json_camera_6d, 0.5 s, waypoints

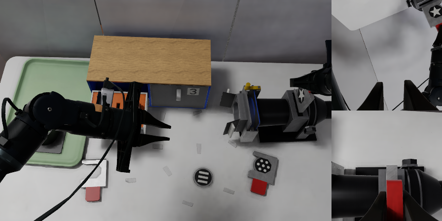R 367 -71 831, -2 -5 100, 100 -3 2, 11. L -6 42 643, 85 18 50, 15 -98 11, 17. Camera 956, 0 -45 -90
{"right": {"position": [0.367, -0.071, 0.831], "rotation": [-0.029, -0.998, -0.053, 0.999, -0.030, 0.019], "gripper": 0.011}, "left": {"position": [-0.006, 0.042, 0.643], "rotation": [-0.507, 0.019, 0.862, 0.146, -0.983, 0.108], "gripper": 0.017}}

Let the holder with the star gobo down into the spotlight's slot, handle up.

{"right": {"position": [0.371, -0.063, 0.842], "rotation": [-0.029, -0.998, -0.055, 0.999, -0.030, 0.017], "gripper": 0.000}, "left": {"position": [-0.006, 0.042, 0.643], "rotation": [-0.507, 0.020, 0.862, 0.146, -0.983, 0.108], "gripper": 0.018}}
